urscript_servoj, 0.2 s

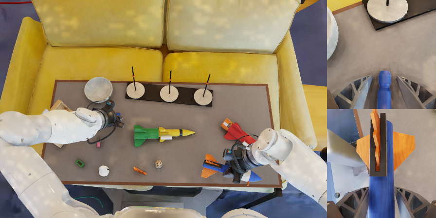R joints -131 5 105 -119 35 31 53, 257 -243 310, -7 36 -93, 96 -22 -16, 30. L joints 165 46 -114 -97 -111 -1 9, 494 214 230, 50 -25 -83, -45 -89 -1, 35. Camera -14 3 1459, 41 0 -91, 5 -100 2
servoj([-2.2835, 0.0907, 1.8386, -2.0765, 0.6050, 0.5393, 0.9316]) # right
rq_move(160) # right
servoj([2.8860, 0.8072, -1.9927, -1.6846, -1.9329, -0.0189, 0.1524]) # left
rq_move(146) # left

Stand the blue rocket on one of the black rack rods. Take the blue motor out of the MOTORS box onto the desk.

rq_move(255) # right
servoj([2.8835, 0.8062, -1.9926, -1.6831, -1.9325, -0.0180, 0.1501]) # left
rq_move(143) # left
